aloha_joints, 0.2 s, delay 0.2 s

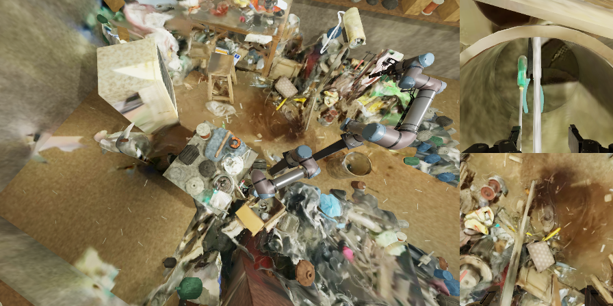R joints 46 -126 110 -94 -71 -41, 371 -361 427, 47 0 -88, -1 100 -1, 88. L joints 186 -2 104 -202 -105 61, -116 769 -438, 25 18 -95, -58 82 0, 54. Camera -179 987 1449, 27 -9 -96, -30 -95 0
[3.250, -0.027, 1.823, -3.518, -1.837, 1.061, 0.62, 0.800, -2.207, 1.915, -1.635, -1.245, -0.709, 1.00]

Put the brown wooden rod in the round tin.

[3.254, -0.216, 2.030, -3.527, -1.823, 1.067, 0.61, 0.800, -2.207, 1.915, -1.635, -1.245, -0.709, 1.00]
